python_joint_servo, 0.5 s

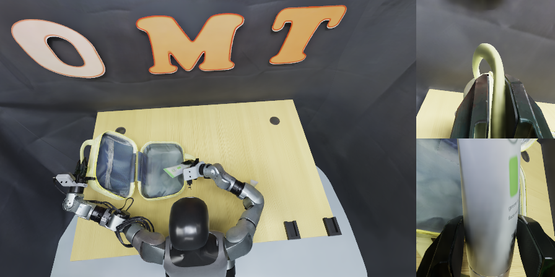R joints -73 -41 45 -8 12 26 42, 340 48 181, 35 77 -53, 80 5 59, 37. L joints -59 57 67 46 6 27 -70, 345 442 292, 97 -10 20, -14 -97 19, 9. Camera -84 -29 1156, 50 -3 -86, -5 -100 1
right.servo_j([-1.276, -0.708, 0.777, -0.135, 0.209, 0.446, 0.738])
right.gripper.move(0.037)
left.servo_j([-1.023, 1.000, 1.175, 0.795, 0.100, 0.475, -1.227])
left.gripper.move(0.009)

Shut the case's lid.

right.servo_j([-1.673, -0.356, 1.091, 0.160, 0.048, 0.591, 0.853])
right.gripper.move(0.024)
left.gripper.move(0.004)
